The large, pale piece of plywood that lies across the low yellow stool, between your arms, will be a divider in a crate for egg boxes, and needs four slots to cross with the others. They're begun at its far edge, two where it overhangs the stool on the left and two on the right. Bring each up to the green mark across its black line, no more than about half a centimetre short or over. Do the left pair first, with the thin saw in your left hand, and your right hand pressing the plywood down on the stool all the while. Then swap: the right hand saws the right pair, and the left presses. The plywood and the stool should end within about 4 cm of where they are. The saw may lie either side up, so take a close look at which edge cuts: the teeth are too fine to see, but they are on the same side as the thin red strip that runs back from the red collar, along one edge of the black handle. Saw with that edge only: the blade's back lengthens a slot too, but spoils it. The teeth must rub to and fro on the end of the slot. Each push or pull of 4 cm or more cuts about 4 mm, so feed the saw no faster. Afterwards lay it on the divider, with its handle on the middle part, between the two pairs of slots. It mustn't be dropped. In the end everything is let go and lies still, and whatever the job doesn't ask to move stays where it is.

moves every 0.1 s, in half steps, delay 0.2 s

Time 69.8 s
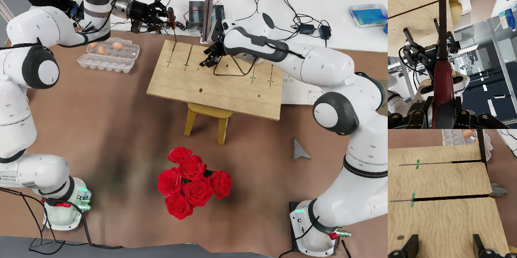C564 R518738455438577517526500597071e615654345 L488696468597516480524470592030e383656373

R503528503 L495502478527494495490
R503528503 L492504465536492492490
R503528503 L484494438541490492490
R503528503 L475482411540490494490
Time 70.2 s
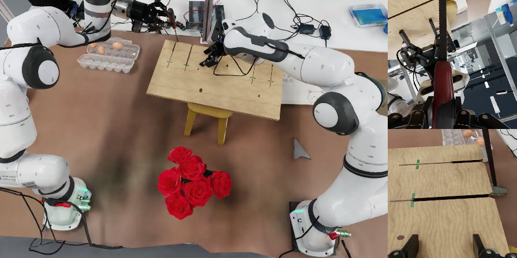C564 R518738455438577517526500597071e615654345 L489696468597513482522456587030e382653370

R503528503 L465468394532492497490
R503528503 L458464384527492499490
R503528503 L455464383523492502490
R503528503 L462480406514492502490
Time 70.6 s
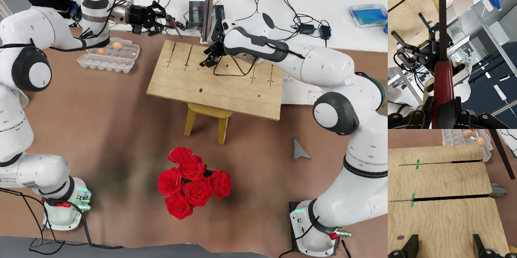C564 R518738455438577517526500597071e615654345 L488691459598511485518441579030e381647363

R503528503 L464480405512494503490
R503528503 L467478404513494501490
R503528503 L468474402513496500490
R503528503 L498464418501496503490
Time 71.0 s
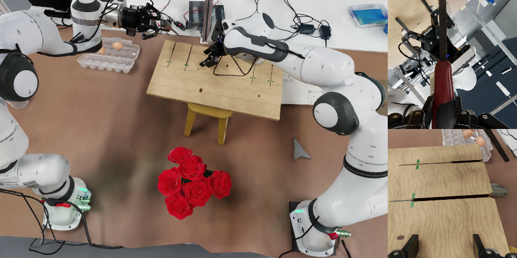C564 R518738455438577517526500597071e615654345 L484685448599511488516434573030e380637349

R503528503 L526456437488496508490
R503528503 L555456466476496509490
R503528503 L570462490468496512490
R503528503 L578466512465496510490
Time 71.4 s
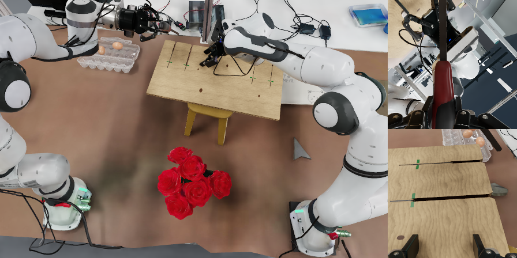C564 R518738455438577517526500597071e615654345 L487678440599511487517435574030e381634343

R503528503 L559480516473496510490
R503528503 L555488525476498509490
R503528503 L547498526476498509490
R503528503 L546500525477500512490
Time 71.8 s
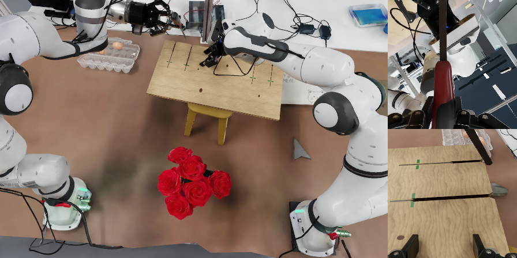C564 R518738455438577517526500597071e615654345 L497671441598512487517446583030e383635343

R503528503 L545500523480500511490
R503528503 L540500518484500510490
R503528503 L532502517487500509490
R503528503 L523506513489500510490
